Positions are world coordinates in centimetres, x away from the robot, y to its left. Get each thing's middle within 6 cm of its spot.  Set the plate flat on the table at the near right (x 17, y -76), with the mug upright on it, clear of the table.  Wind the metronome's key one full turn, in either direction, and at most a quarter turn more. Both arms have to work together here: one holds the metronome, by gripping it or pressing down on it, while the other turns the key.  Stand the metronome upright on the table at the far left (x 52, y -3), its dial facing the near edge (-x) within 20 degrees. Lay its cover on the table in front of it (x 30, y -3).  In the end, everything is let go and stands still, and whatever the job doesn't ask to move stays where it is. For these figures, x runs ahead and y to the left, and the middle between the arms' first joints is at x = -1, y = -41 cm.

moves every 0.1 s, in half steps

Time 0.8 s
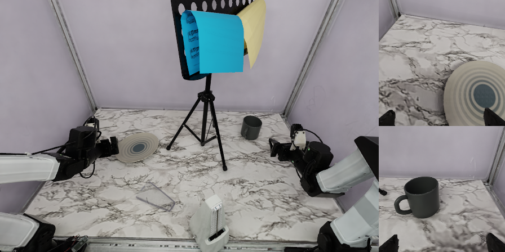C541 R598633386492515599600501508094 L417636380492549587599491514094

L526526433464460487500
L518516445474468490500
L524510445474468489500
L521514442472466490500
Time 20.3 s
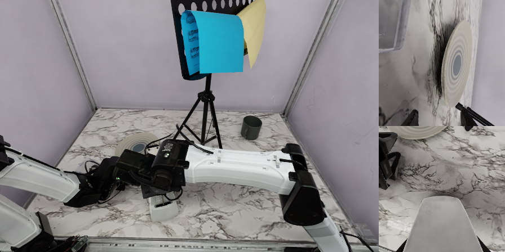C541 R478628331484583553595499531059 L439652364504551586509414550046

R504512501 L512482502509498493500
R504512501 L512482502507498492500
R504512501 L512482502507498492500
R503512499 L512484502507498492500
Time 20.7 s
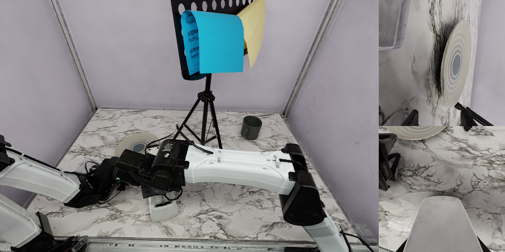C541 R479628331484583553595499530059 L439652364504550587508414550046

R504512499 L512484502506500494500
R503510499 L508486503506500496500
R503512499 L503490503
R503510499 L503492503
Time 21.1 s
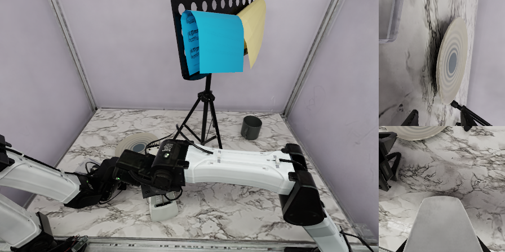C541 R479628331484583553595499530059 L440651364504548588506412548046

R503510499 L504494501
R503510499 L502496501
R503510499 L502496501
R503510499
R503510499
R503510499
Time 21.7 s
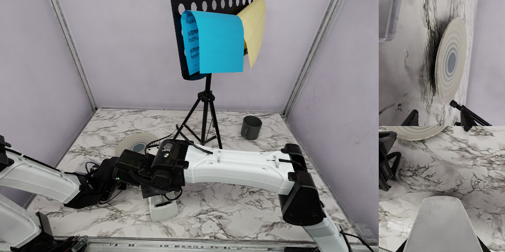C541 R478628331484583554595499530059 L441650364505547588506412547046

R503510499
R503510499
R503510499
R503510499
R503510499497500497535 L502508513
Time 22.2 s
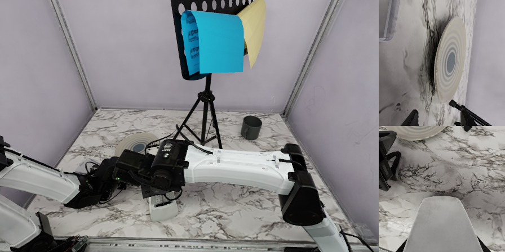C541 R478628331484583554595499530060 L441650364505547588505412547046

R503510499497500497535 L503514527
R503510499497500497532 L506520543
R501494492 L508524554
R501486485 L511516551
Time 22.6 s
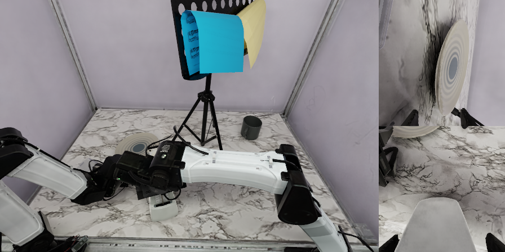C541 R479631333487584553596497528093 L440653369502548588505412548046

R500486487 L513508545501506496500
R507468475499498504500 L515502535501506496500
R515452465500500506500 L513502530501506498500
R519428454500500511500 L509506527
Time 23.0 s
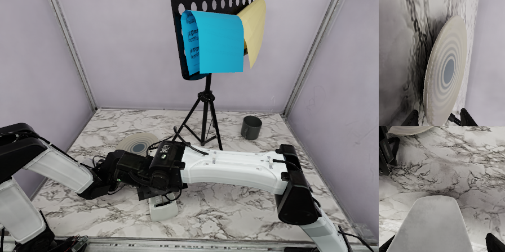C541 R480631331489584553596496527093 L441653374503547588503412547046

R519402443502500518500 L508508526497506501500
R515380440502498524500 L506510519
R515372446504498529500 L506508513
R528386474504498531500 L504510506
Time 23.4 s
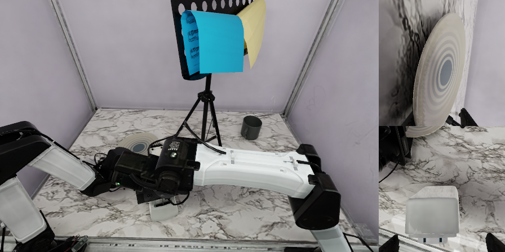C541 R482619323482583552596503529093 L442653377504547588503412547046

R545402499504498531500 L502512505
R566426524503500527493 L502512505
R568442535501500526493 L501512504
R539460533501500522495 L501508503
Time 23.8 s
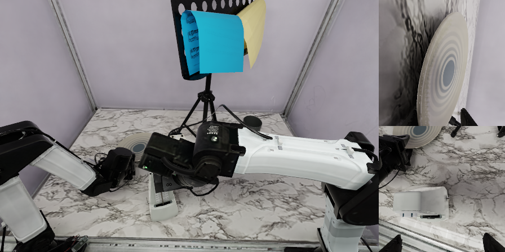C541 R492610324476582553596511527087 L442654377504548588504412548046

R536470534501496520500 L503502503500502500460
R537474533502494518500 L504498501503502499460
R532484522502492513500 L501498503503500499469
R539472533503494516493 L501496503502500501495
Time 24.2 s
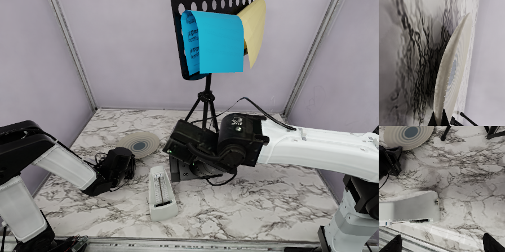C541 R502609330474581552596515524085 L442654378506547588504412547004

R541468540504494518493
R555480548503492514493 L499506497
R563482555503494514500 L499506497
R558482557505492515495 L499506497
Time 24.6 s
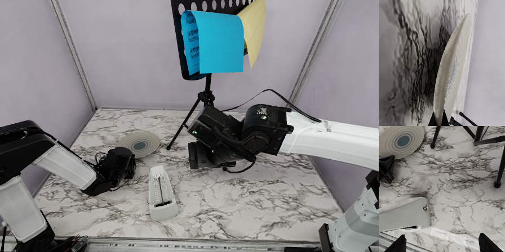C541 R511607337472581552596519522078 L442653378506547588504411546004

R552488555506490513500 L497506497
R547494557507488511500 L497486497504500501497
R547498559507488511500 L497468497510500502497
R546500561507488511500 L497448497517500500497
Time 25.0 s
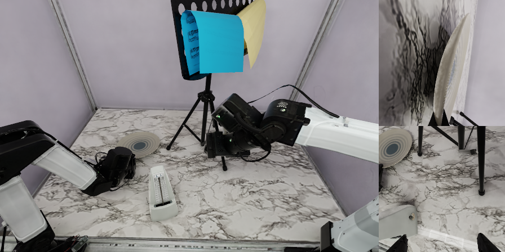C541 R524609348472581551596521520075 L442653378506547588506412546004

R546500561507488509500 L496430499522498499497
R544498561507486509494 L496432499523496496497
R541500562510486508494 L499436504522496491497
R523496542510486508500 L499440508523494489497
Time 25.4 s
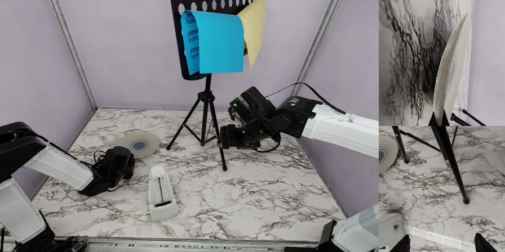C541 R535611357472581551596522518069 L442652376506547588511412546004

R520498544510486508500 L497446509521492489497
R525498547510486508500 L498444510522492487497
R517496540510488508500 L500442511523492485497
R531500549511490506500 L500444511523492485497
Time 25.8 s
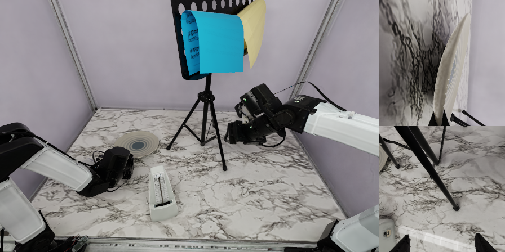C541 R541613364472582550596523517069 L441650376505545589511411544004

R528502553511490504500 L504450512520494486497
R517502540511488504495 L507464511515496488497
R528506553509492503494 L505478508510498491497
R529514555508490501495 L507490505505500493497
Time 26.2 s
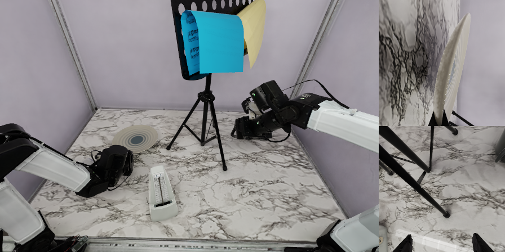C541 R548613370471581551596523517064 L441645377504538592506408538004

R519514547508490503500 L506496502
R528518557506492500500
R529518560507492498500 L503504499
R518514551508492501500 L503504499
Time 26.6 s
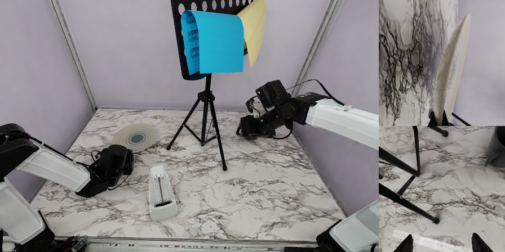C541 R555617376474583550596522515063 L442644378505537593504407537004

R525510560509494499495 L503504499
R529502568511494500495 L503504499
R518494557513494500500 L503504499
R526494569513496500500 L503504499
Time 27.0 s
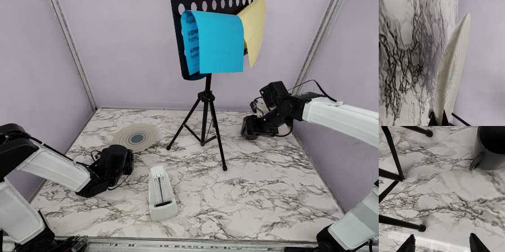C541 R562622383477585548597519511059 L442644378505537593504407537004

R529492572513496498500 L503504499
R517486564515494501500 L502504501
R527494572511498498495 L503504499
R533498574510500495495 L502504501
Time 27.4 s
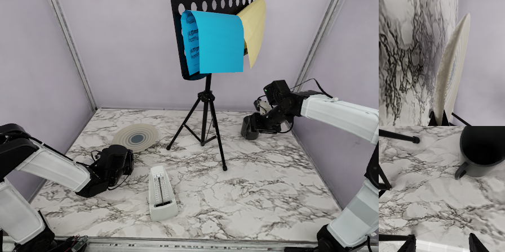C541 R567624390480585548598518509056 L442644378505537593504407537004

R521490565511498498500
R533498567508502495500
R538502565507504492500
R528496559509500493500
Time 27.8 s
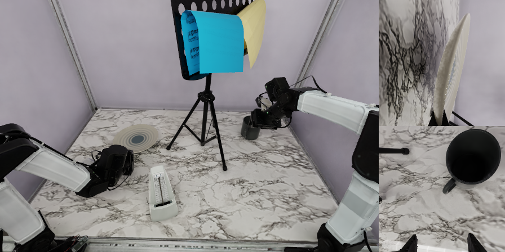C541 R572625398484586549599516505054 L442645377506538592504407537004

R537504562504504489494
R545508563501506485494
R552508579502510484493
R561514579500514481500
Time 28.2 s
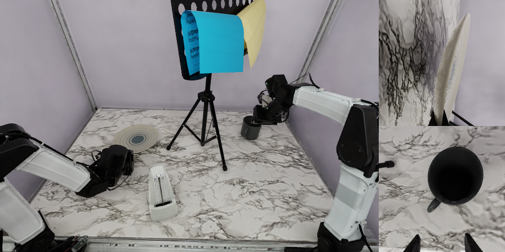C541 R578628408490587548599512499047 L442645377506538592504407538004

R546512555500510483500
R538508548499508485500
R534504542499506485500
R534500548500506487500
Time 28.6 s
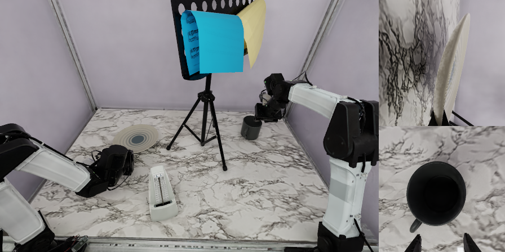C541 R584630415498589546600506493046 L442645377506538592504407538004

R533504539502504488500
R527506531502504490494
R520502528503502492494
R514494533506500494500
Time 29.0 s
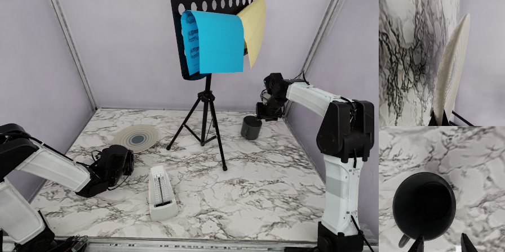C541 R587632419502589545599503490040 L442645377506538592504407537004

R514492533506500494500
R515494529506500494500
R516494531506500494500
R514496531506500494500
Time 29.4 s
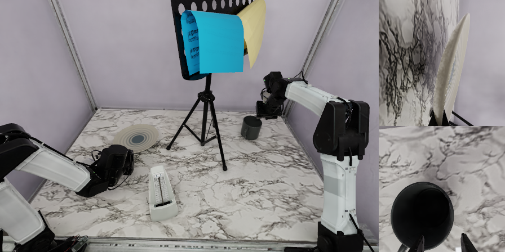C541 R588632422503589545599502489040 L442645378506538593504407537004

R514496526506500494500
R510496520506498496500
R507496515506498496500
R507492515506498496500
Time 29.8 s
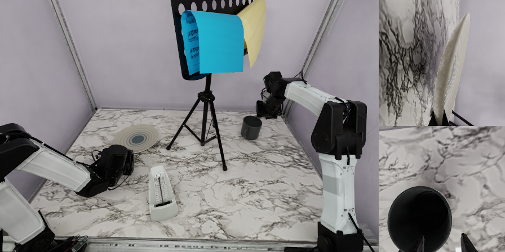C541 R589632423504589545599502488040 L442645378506538592504407537004

R507492515506498496500
R507492515506498496500
R506494513506498496500
R505496510
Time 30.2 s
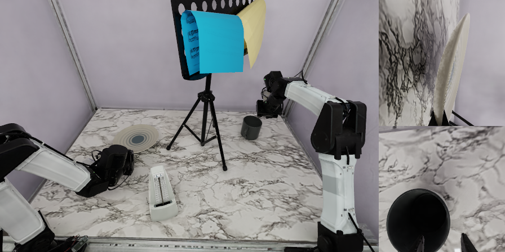C541 R589632423505589546599500489040 L442645378506538592505407537004

R501496509
R499498508
R499498508
R499500504
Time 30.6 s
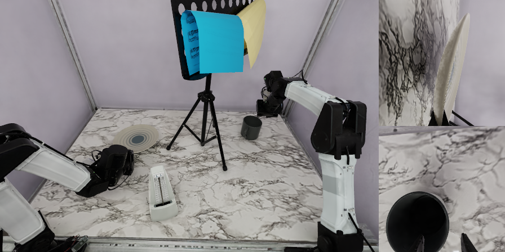C541 R589631424505588547599500489040 L442645378506538592505407537004

hold
hold
R499504497
R499504496
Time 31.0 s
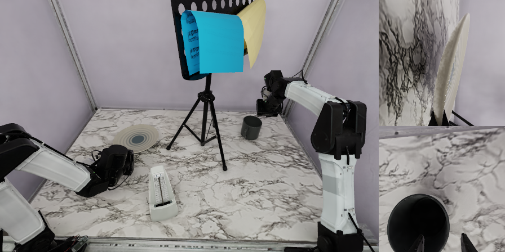C541 R589631425505587549599500489040 L442645378506538592505407537004

R499504496
R499504496
R499504496
R499504496
R499504496
R499504496
R499504496
R499504496
R499504496
R499504496
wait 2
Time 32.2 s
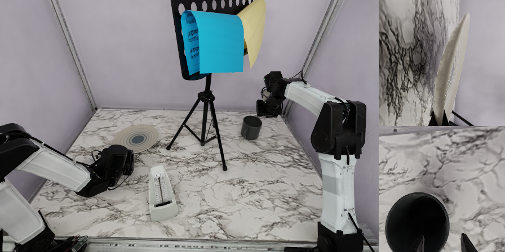C541 R589632424505588548599500489040 L442645378506538592505407538004

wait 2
R504516506 L507494486494504504497
R511532510 L514488473490508509497
R515550518 L526466465490514509497
R516560525 L536442458494518506497
R513558530 L543428458496520505497
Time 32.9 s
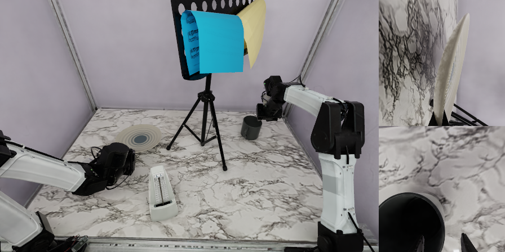C541 R592638425506589546599499488040 L446639374510539591508408539004

R504552529 L545428459496520505497
R499538527506496502500 L543438456494520506497
R497526525506496502500 L540444455491520507497
R496522522506496502500 L538444454490520509497
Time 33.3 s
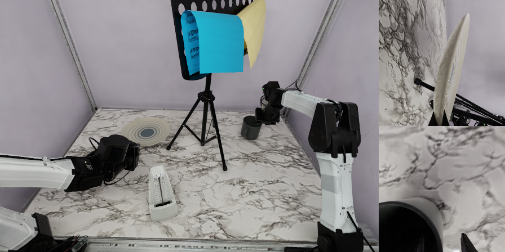C541 R592644426507589546599499488040 L454626369520538591511407536004

R497524520504496501500 L540440455493520508497
R498520516 L542438454494520506497
R498516512 L545438452495522507497
R498510510 L528462463494516506497
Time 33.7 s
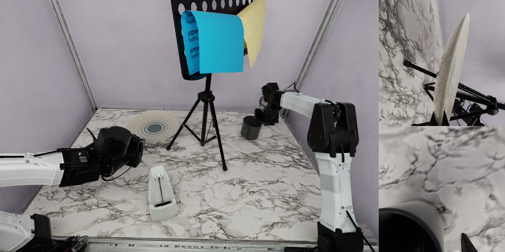C541 R592646427507588546599499488040 L462615364528538588514407535004

R498508510 L528460463496514505497
R498506510 L533458463496516505497
R498506510 L527466467496512505497
R499508508 L536452466497514501497
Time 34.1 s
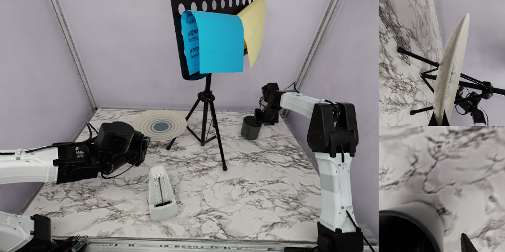C541 R592646428506588547599499488040 L468609360534539586518408535004

R498506506 L540450466498514499497
R499502504 L530466470497510501497
R497498501502498501460 L542466466497512501497
R497498501500500500460 L548472466497512503497
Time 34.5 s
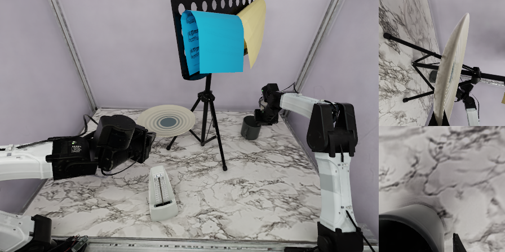C541 R592647429505588548599500489017 L475601356540537584518407532004

R500500500500500500477 L537486473496508505497
R501500498500502500491 L547482470497508501497
R501500498500500500491 L549482469497506501497
R501500498500500500491 L539488476
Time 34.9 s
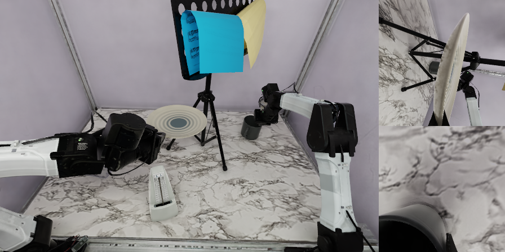C541 R592647429505588548599500490010 L484597352546537581521407531004

L550488473498504499497
L553492472499504497497
L567498469501502498497
L579504465499504497497
